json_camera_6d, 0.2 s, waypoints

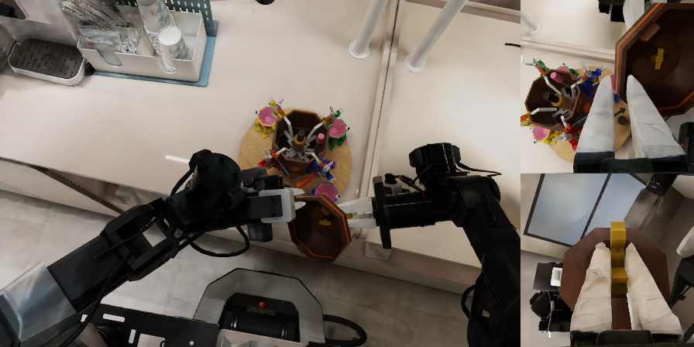R 124 76 700, -95 15 26, 20 96 20, 10. L 56 38 637, 83 -8 56, 10 99 0, 14. Camera 935, 0 -28 -96
{"right": {"position": [0.124, 0.076, 0.700], "rotation": [0.222, -0.243, 0.944, 0.202, 0.959, 0.200], "gripper": 0.010}, "left": {"position": [0.056, 0.038, 0.637], "rotation": [0.555, -0.059, -0.830, 0.100, 0.995, -0.004], "gripper": 0.014}}

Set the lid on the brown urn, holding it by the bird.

{"right": {"position": [0.167, 0.039, 0.725], "rotation": [0.172, -0.507, 0.844, 0.228, 0.854, 0.467], "gripper": 0.000}, "left": {"position": [0.034, 0.029, 0.622], "rotation": [0.535, -0.131, -0.835, 0.173, 0.984, -0.043], "gripper": 0.014}}
